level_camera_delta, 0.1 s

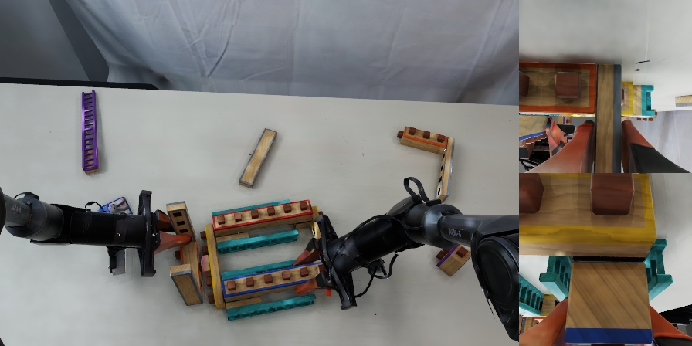R 80 708 250, -69 71 -13, 19 0 -98, 31. L -145 707 330, 85 50 16, -18 0 98, 15. Camera 758, 0 83 55, 100 0 0

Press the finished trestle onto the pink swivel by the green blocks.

R493494491498495504469 L511492499499501495485
